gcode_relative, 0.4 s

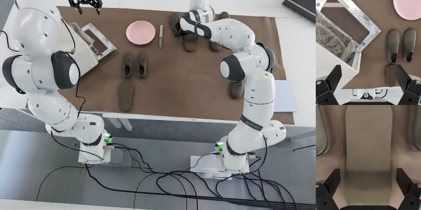R 687 -142 16, -1 0 -100, 6 -100 0, 88. L 555 409 332, -8 -3 -100, 0 -100 3, 88. Camera -180 20 1085, 33 2 -94, 6 -100 0

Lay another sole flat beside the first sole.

T1 G91 G1 X0.5 Y-0.2 Z-0.2 A0.0 B0.0 C0.0 S88.1
T2 G91 G1 X0.0 Y0.0 Z0.0 A0.0 B0.0 C0.0 S88.4
